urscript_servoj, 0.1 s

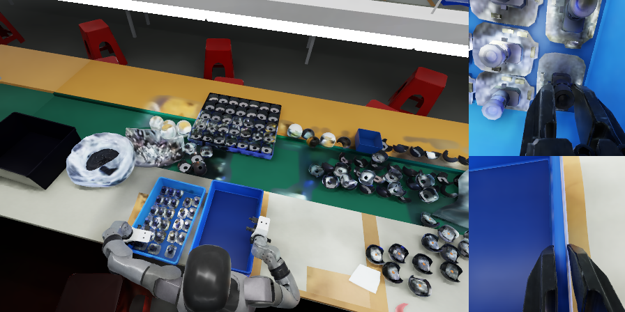R joints -11 -38 9 -34 88 40 -65, 288 -162 95, 76 -3 -65, -16 -98 -15, 11. L joints -56 84 -91 52 -25 -46 -60, 205 355 35, -2 -18 -98, -100 9 1, 15. Camera -130 -46 1120, 62 0 -79, 5 -100 3
servoj([-0.1974, -0.6586, 0.1634, -0.5920, 1.5445, 0.7042, -1.1367]) # right
rq_move(222) # right
servoj([-0.9748, 1.4588, -1.5870, 0.9053, -0.4291, -0.8063, -1.0401]) # left
rq_move(207) # left

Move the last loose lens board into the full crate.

servoj([-0.1840, -0.6509, 0.1726, -0.5823, 1.5153, 0.6965, -1.1127]) # right
rq_move(255) # right
servoj([-0.9722, 1.4519, -1.5870, 0.9157, -0.4287, -0.8100, -1.0383]) # left
rq_move(255) # left
